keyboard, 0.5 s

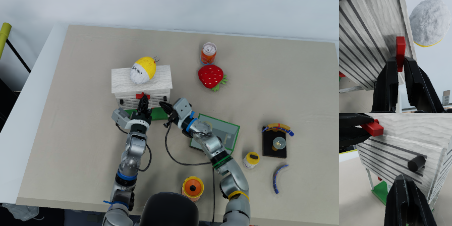R -19 894 466, -75 11 65, 66 1 75, 0. L -76 838 457, 12 9 99, 32 -95 4, 9. Camera 1058, 1 90 44, 100 -1 0

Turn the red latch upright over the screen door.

L> a2 f1 k3 e1 j34 x2
